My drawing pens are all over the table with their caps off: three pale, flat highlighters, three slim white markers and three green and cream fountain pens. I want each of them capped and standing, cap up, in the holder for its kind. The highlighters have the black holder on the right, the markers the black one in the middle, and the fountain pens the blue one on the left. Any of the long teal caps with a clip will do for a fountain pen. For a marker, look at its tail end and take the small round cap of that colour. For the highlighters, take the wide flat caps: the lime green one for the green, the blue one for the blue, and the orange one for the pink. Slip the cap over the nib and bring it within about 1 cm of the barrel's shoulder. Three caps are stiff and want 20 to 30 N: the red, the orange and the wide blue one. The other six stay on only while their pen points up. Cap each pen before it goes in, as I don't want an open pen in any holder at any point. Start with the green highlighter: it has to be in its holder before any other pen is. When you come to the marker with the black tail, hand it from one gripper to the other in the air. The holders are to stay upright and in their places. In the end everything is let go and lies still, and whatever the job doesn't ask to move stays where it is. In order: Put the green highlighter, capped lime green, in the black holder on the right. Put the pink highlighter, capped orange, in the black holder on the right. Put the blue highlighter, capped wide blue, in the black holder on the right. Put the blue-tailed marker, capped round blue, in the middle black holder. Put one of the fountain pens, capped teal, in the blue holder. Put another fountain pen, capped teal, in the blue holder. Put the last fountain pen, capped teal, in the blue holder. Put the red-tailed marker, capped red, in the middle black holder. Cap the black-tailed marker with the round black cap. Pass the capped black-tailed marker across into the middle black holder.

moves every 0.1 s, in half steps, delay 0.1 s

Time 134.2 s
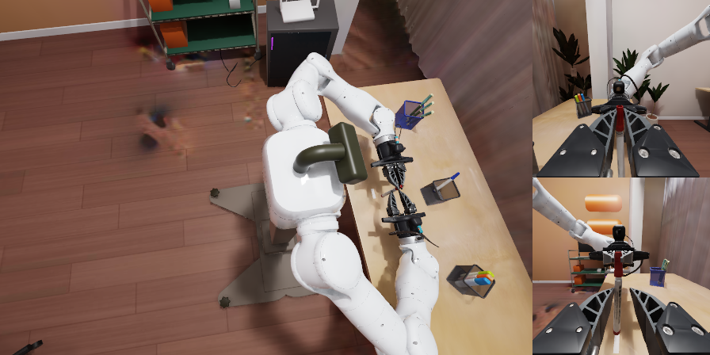C571 R621730318487500599599500513025e585681209 L620719315514501401401500486011e545688412

R496500481 L532486500500488500490
R498498468 L559480499502476500490
R501508444489494495518 L581472498502466498490
R499516429477490489518 L595470500504462499490
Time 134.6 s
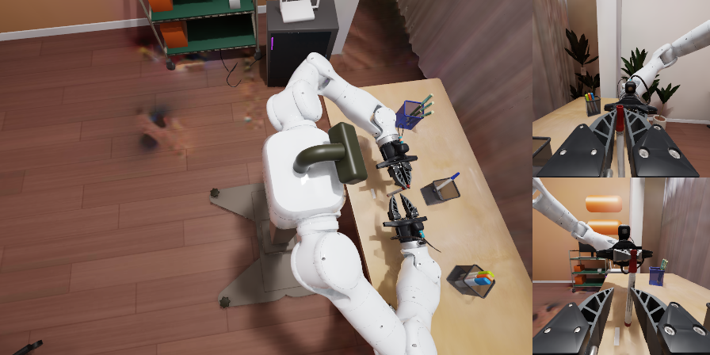C571 R621731313486501599599499514030e584679207 L628717316526503404403499474011e545688412

R501520413469488486511 L607466497504458499490
R497522407466488484500 L615462496504454499490
R501524395462490483500 L616462494504452497490
R500526389458490483500e459468461 L618460494504452497490e535532460
